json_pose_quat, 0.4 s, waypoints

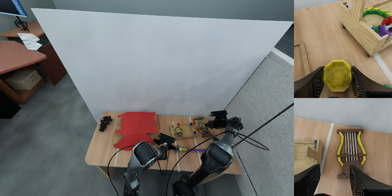R 383 -369 173, 51 12 -85, 21 -98 -1, 44. L 298 -60 30, 73 -22 -65, -31 -95 -2, 40. Camera -120 79 924, 69 3 -72, 8 -100 3
{"right": {"position": [0.383, -0.369, 0.173], "rotation": [0.036, -0.956, -0.100, -0.272], "gripper": 0.044}, "left": {"position": [0.298, -0.060, 0.030], "rotation": [0.058, 0.896, -0.144, 0.415], "gripper": 0.040}}

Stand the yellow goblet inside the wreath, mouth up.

{"right": {"gripper": 0.045}, "left": {"position": [0.310, -0.072, 0.088], "rotation": [0.168, 0.911, -0.160, 0.340], "gripper": 0.027}}
